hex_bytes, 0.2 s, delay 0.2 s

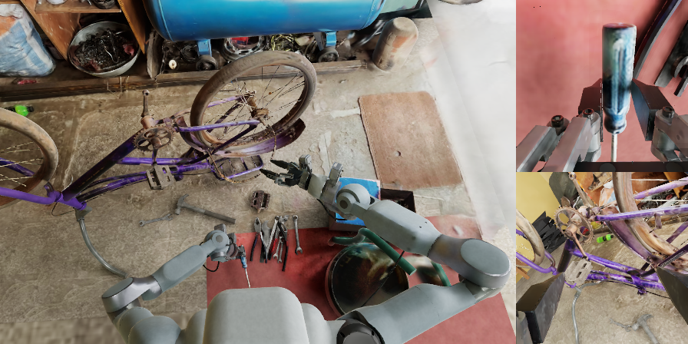R 28 999 458, -87 18 46, 47 57 67, 79. L -72 1502 246, 28 96 -1, 93 -27 25, 23. Camera 1555, 0 92 40, 100 0 0

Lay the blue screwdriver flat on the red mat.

8008008008008008003768047EC874800800800FFF
